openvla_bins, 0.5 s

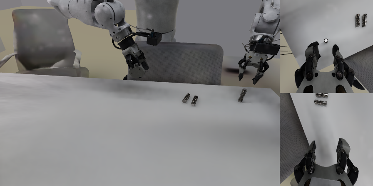R 15 -83 690, 50 81 30, -35 51 -79, 72. L 430 -53 693, -35 93 -8, -87 -29 40, 41. Camera 417, 2 -83 -55

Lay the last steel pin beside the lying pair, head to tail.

128 128 128 128 128 128 154 119 151 127 129 128 128 90
